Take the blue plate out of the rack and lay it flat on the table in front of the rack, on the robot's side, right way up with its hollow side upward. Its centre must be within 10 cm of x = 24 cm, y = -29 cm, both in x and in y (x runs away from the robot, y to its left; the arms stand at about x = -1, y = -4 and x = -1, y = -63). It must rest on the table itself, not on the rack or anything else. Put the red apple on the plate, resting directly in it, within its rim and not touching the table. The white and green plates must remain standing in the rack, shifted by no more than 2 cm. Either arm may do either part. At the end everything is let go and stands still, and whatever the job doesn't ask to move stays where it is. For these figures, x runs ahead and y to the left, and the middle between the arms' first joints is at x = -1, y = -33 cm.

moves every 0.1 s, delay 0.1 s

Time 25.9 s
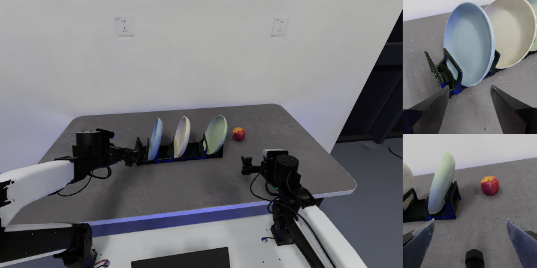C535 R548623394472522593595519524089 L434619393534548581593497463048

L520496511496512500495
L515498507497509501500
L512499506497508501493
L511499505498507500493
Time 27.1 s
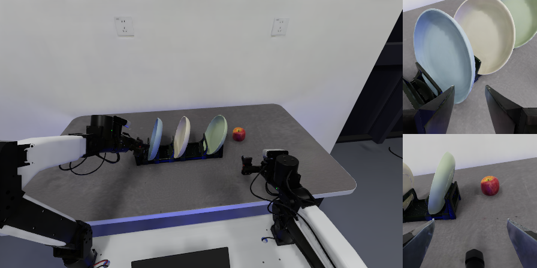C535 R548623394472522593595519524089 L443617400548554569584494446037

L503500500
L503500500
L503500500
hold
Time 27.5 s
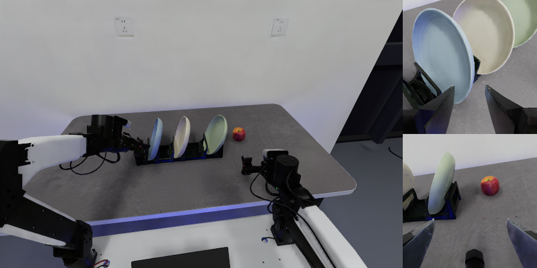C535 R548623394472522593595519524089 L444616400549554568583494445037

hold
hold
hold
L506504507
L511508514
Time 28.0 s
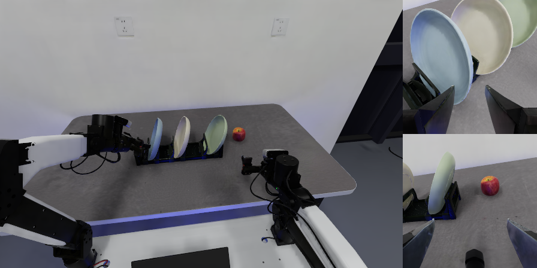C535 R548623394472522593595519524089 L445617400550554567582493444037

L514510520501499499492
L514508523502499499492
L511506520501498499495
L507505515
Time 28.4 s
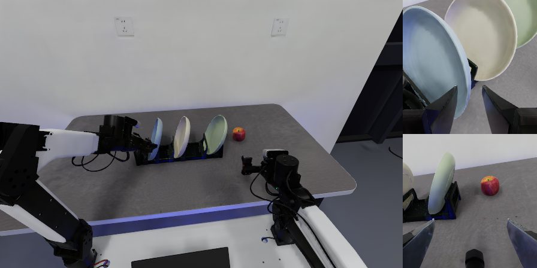C535 R548623394472522593595519524089 L450621407551554566581493442030

L503502509501498500470
L500500505501498500470
L499499503501499500483
L498499502501499500495
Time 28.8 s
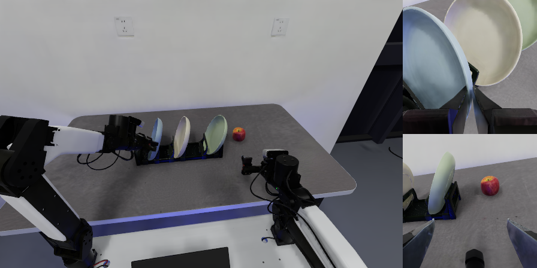C535 R548623394472522593595519524089 L452622408551554567582493443006

L498499502501499500495
L498499502501498500495
L502487502
L506475502
L512463495
L513459488
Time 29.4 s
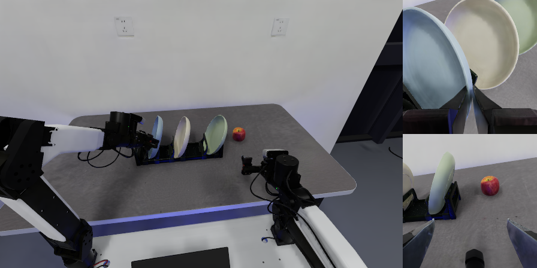C535 R548623394472522593595519524089 L454615409550553568583493444006

L513466481
L512472479
L506484486
L501494494
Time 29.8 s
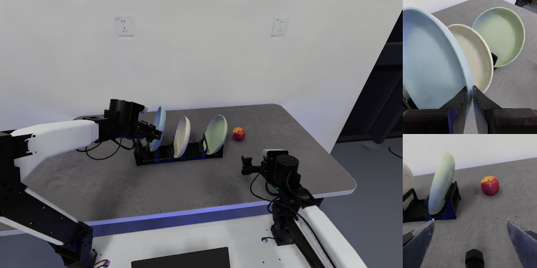C535 R548623394472522593595519524089 L459604402551553568582494443006

hold
hold
L500498500
hold
hold
L500498500
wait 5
L500502490502505506495
L499505481504509512495
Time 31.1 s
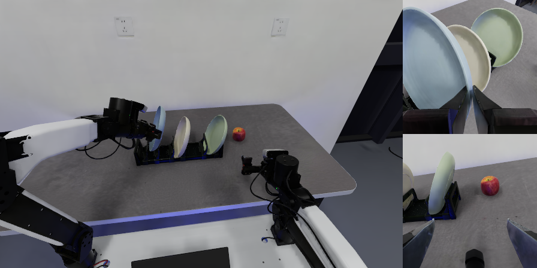C535 R548623394472522593595519524089 L458603401550554568582495443006

L499508474505512516495
L498512473505513518495
L497512472505513519495
L497512472505514519495
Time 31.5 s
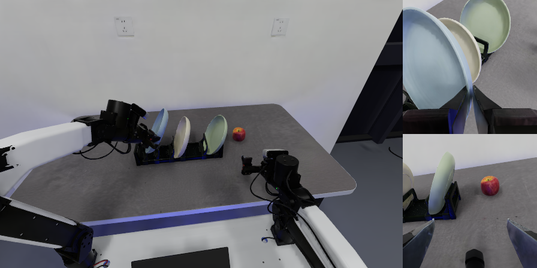C535 R548623394472522593595519524089 L458605392549559564572515432006

L497513473505514519495
L497515473505513519495
L497517474506513519495
L497518475506513519495
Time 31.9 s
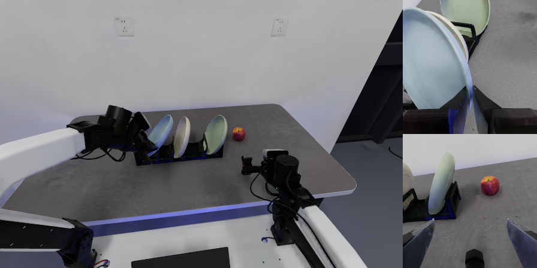C535 R548623394472522593595519524089 L457609382545565561554535423006

L496521477505513519495
L496523478505513519495
L496526479505513519495
L496527479506513519495
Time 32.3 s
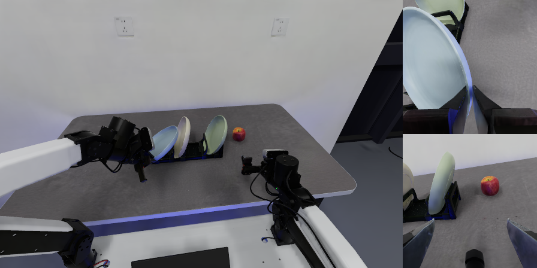C535 R548623394472522593595519524089 L456616374539571558531550419006

L495529481506513519495
L495530482506513518495
L496532483506513518495
L496532484507513517495
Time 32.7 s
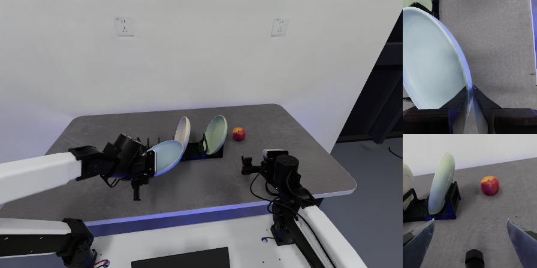C535 R548623394472522593595519524089 L454628366532576557504559419006

L496533485507513517495
L496532486507512517495
L498519492504507511495
L498518495503505508495
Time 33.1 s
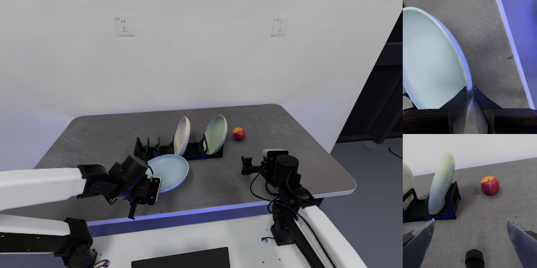C535 R548623394472522593595519524089 L453639360526578557479562425006

L498519495503505507495
L497523493503505508495
L498518495503504506495
L499512498502503504495
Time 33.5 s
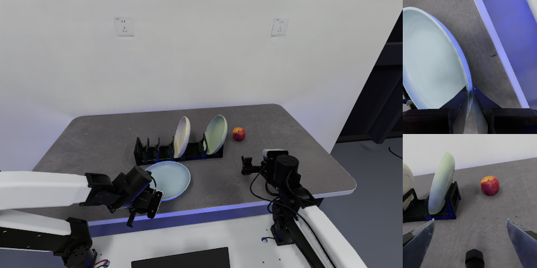C535 R548623394472522593595519524089 L452645358523578558470563428006

L499510499
L499510500
L498511500
L498510500
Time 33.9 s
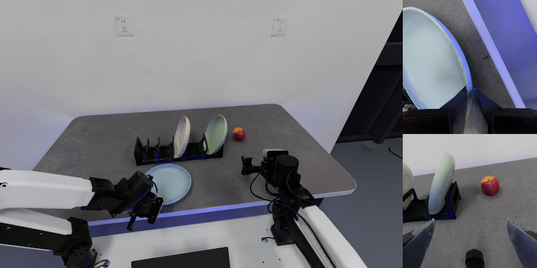C535 R548623394472522593595519524089 L452648358523578558467563429006

L498509500
L499509500
L499507500
L498505499
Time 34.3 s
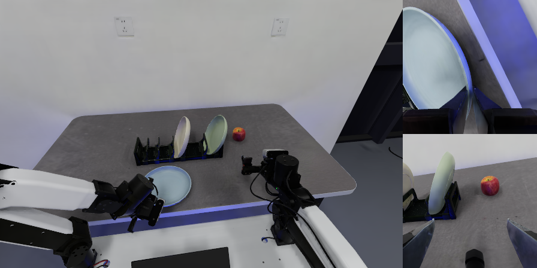C535 R548623394472522593595519524089 L452651358523578559467563429006

L498503499
L498503499
L498503499
L498503499
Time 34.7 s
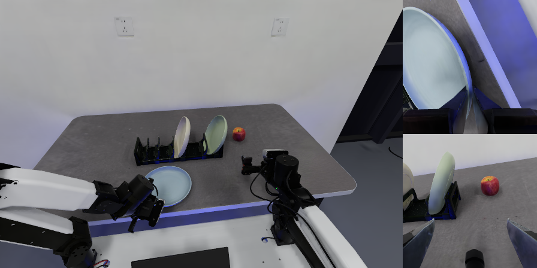C535 R548623394472522593595519524089 L452651358523577559468563430006

L498502499
L498502499
L498502499
L498502499
L498502499
L498502499
L498502499
L498501499
L498501499
L498501499
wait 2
R501502515496498497500 L500499500500500500516
R502505529492496494500 L500497500500500500516
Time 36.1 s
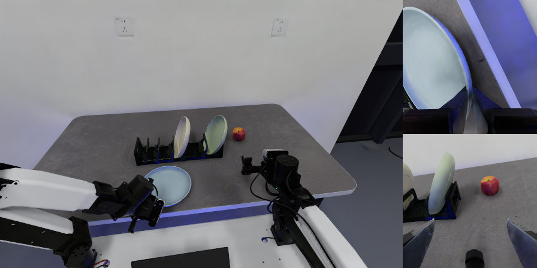C535 R548625396473527592596518523089 L452651358523578559468563429008

R500496526496495496500 L501496500500500500513
R498490529499493496500 L502487496501500498506
R499497533495493494500 L501479492501500497505
R500501537493493493500 L499477489
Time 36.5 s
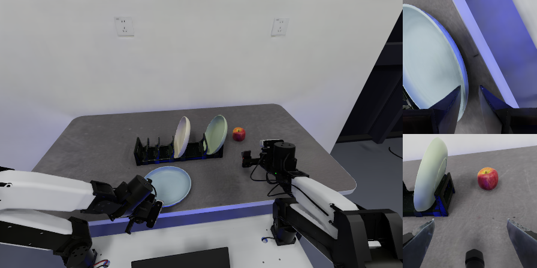C535 R549626407470539587596515526089 L450648356522578559466562429024

R501500537493493492500 L489475492500500499513
R501502538492493492500 L480473496500499499513
R501505535491493493500 L477473498500500499507
R501508532490493493500 L475476500499502499515
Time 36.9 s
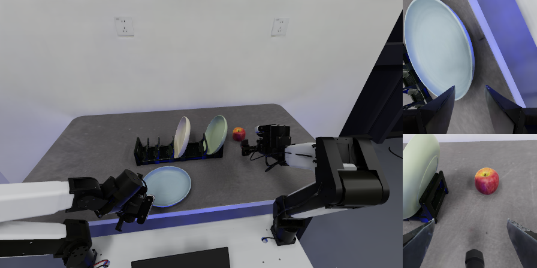C535 R550626422469551580595508531089 L443639355520577560469563429037

R501508531490494493500 L473478504499503499515
R501508532490494493500 L473478506500503499509
R500507521492495495500 L484484504500504499500
R501508522492495495500 L487484504501505499510
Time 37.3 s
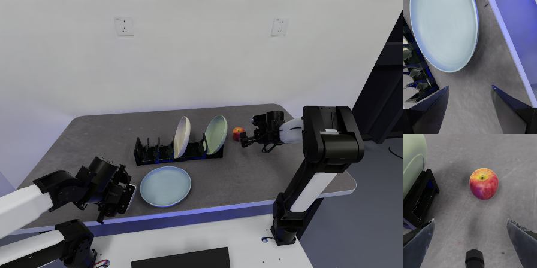C535 R551628434469562572593504537089 L432632356519578560470563428051

R501508526491495495500 L487484505501505499510
R502508526490495495500 L487483506502504498506
R501508520491496495500 L492486504502505498500
R501509515493497496500 L498490503502504498500
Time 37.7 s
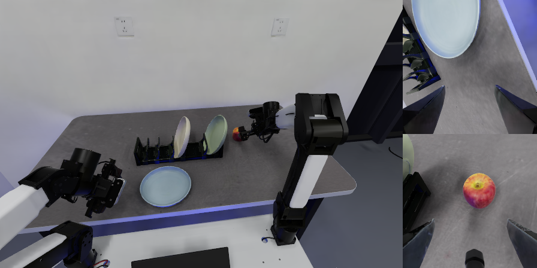C535 R551630444469570564591502541089 L425629358520578559470562428060

R501508512494497496500 L503493502502504499500
R500507510495497497500 L505495502502503499500
R499506508496498498500 L504494502502502498500
R499506506496498499500 L503494503
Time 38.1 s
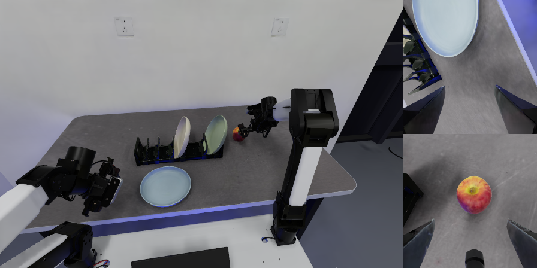C535 R552631449470575560590501544089 L425628358521579558468562428060

R499506506496498499500 L504494503
R499506507496498498500 L503496502
R500506506496499498500 L502497502
R499505504497499499500 L501498501
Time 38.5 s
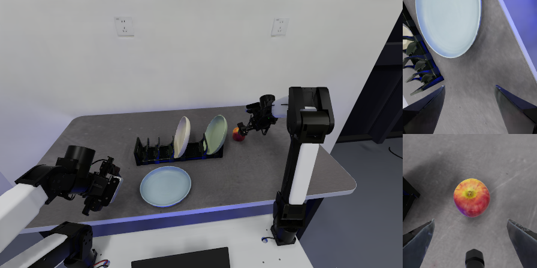C535 R552631451471577557589500545089 L426627358523578559468563429060

R499505501
R498505500
R498504499
R498504499
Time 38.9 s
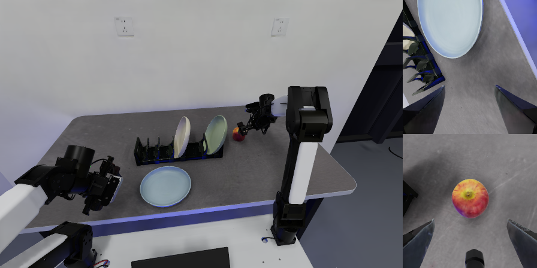C535 R552632452471578556589500545089 L426627358523577559468564430060

R498504500
R499503500
R499502500
hold
hold
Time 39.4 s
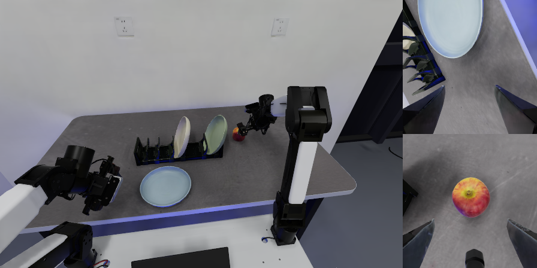C535 R552633452471578555589501546089 L426627358523577559468564430060

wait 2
R497508507
R494517514
R492523520
R492523523
R493522524
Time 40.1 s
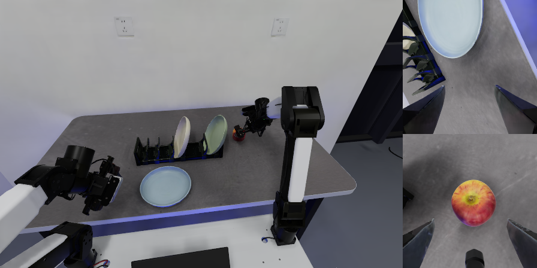C535 R549641458469579554588501548089 L426627358523577559468564430060

R493522523
R495518519
R497514514
R500507508501502499460
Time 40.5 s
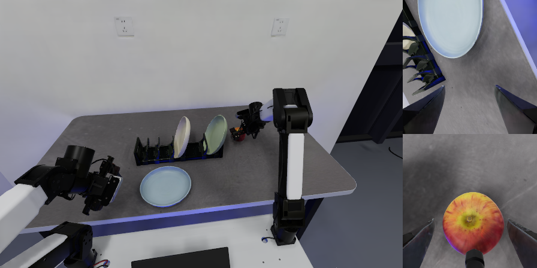C535 R546648464470578554588501548089 L426627358523577559468564430060

R502503504500502499460
R502500502500502500473
R502501501500501500483
R502501500500501500484
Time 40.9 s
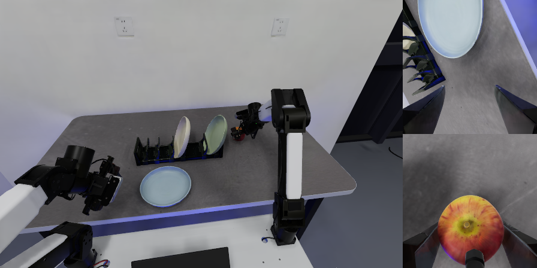C535 R546648465470578555588501547065 L426627358523577559468564430060

R502501500500501500484
R505493494
R509484488
R512473481
R512468478
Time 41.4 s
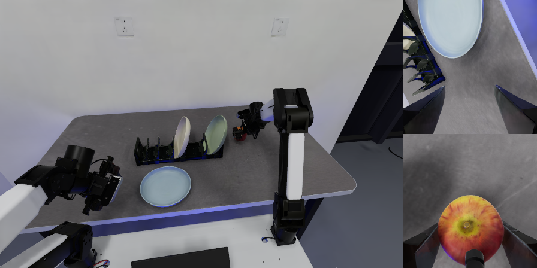C535 R549644462471578555589501545065 L426627358523577559468564430060

R509472478
R507478480
R503489487
R501496494
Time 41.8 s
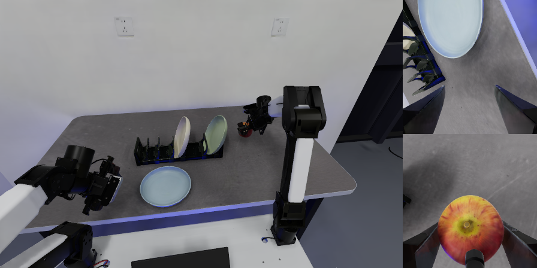C535 R552635455471578556589501545065 L426627358523577559468564430060

R499500498
R499499498
hold
hold
hold
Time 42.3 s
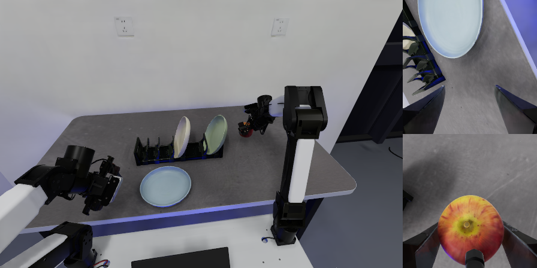C535 R552635455471578555589501546065 L426627358523577559468564430060

hold
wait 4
R497499485500499500490
R493499471500497500490
R493497476501497500490
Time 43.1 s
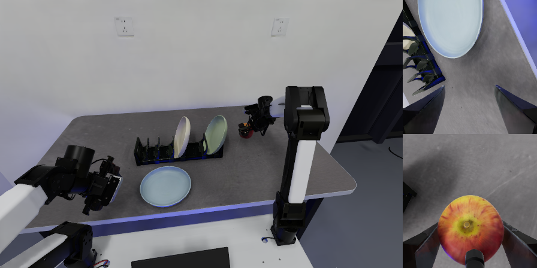C535 R551635449470579554588502547065 L426627358523577559468564430060

R492496477501496500490
R492497471501496500490
R490496464501496500490
R492497478501497500490
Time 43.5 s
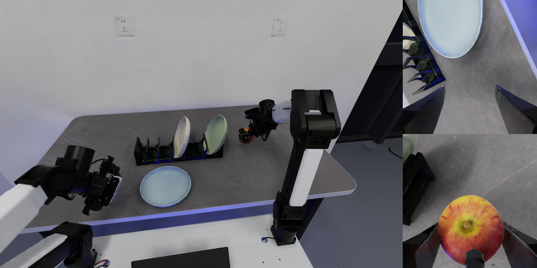C535 R548634437468579553586502551065 L426627358523577559468564430060

R492497479501497500490
R492498472501497500490
R490497464500496500490
R493497477500497500490
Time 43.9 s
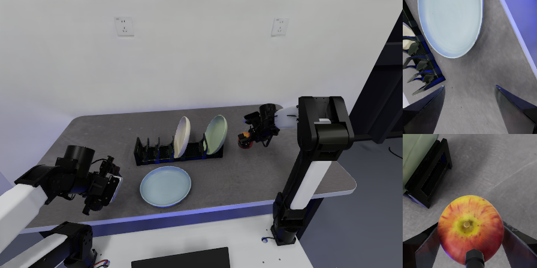C535 R545632427465578552584501554065 L426627358523577559468564430060

R490499477500496500490
R486499472500495500490
R483498466500495499490
R489499479500497499490
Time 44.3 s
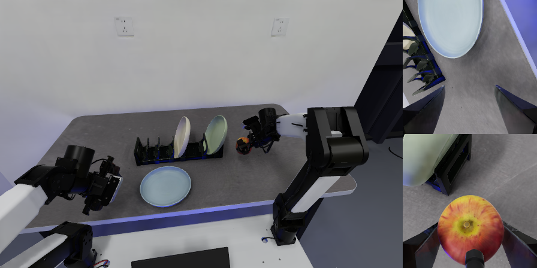C535 R540632416462578550580501559065 L426627358523577559468564430060

R487500481500497499490
R482500477500496499490
R476499471500495500490
R486500483
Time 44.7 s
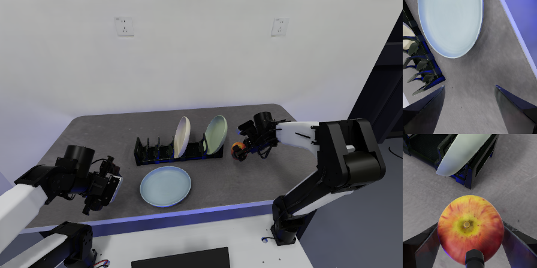C535 R533631407459578548576500565065 L426627358523577559468564430060

R484500486500498500490
R477501484500497499490
R469500479500495500490
R482500489
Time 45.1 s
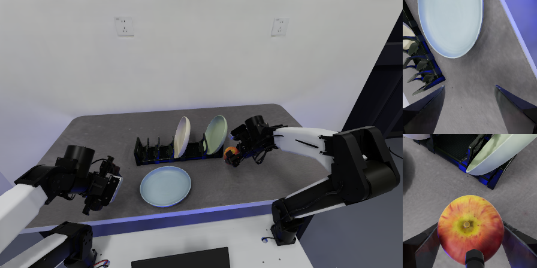C535 R524632400455578544571501571065 L426627358523577559468564430060

R481499492501498500490
R473499491502497499490
R465499487501495500490
R479499494
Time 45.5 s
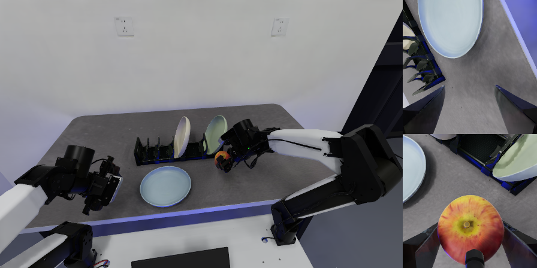C535 R514633395453579540565501576065 L426627358523577559468564430060

R478497497502499501490
R470497496502497501490
R462498494502495501490
R476497499
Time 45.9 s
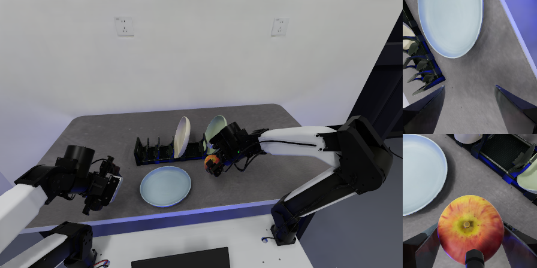C535 R504633391451579537560501580065 L426627358523577559468564430060

R476497499502498501490
R469497497502497501490
R460497495502495501490
R475497499
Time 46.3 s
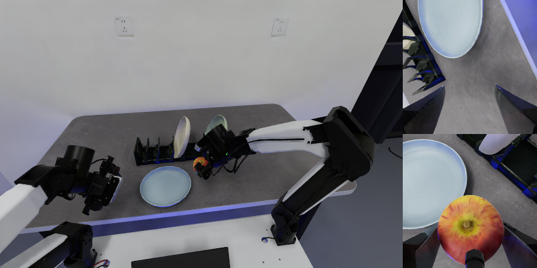C535 R492634388448579532554501584065 L426627358523577559468564430060

R476497499502498501490
R470498498502497501490
R460498494502495502490
R474497498501498502490
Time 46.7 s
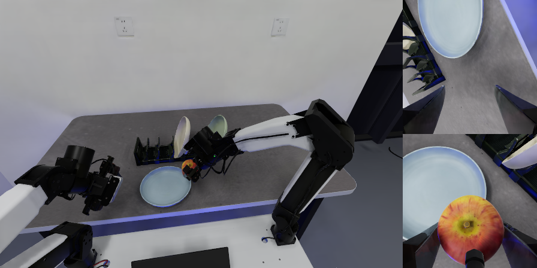C535 R482635386447579529549500587065 L426627358523577559468564430060

R474498498501498501490
R469501497501497501490
R463503493501495501490
R475501497502497501490
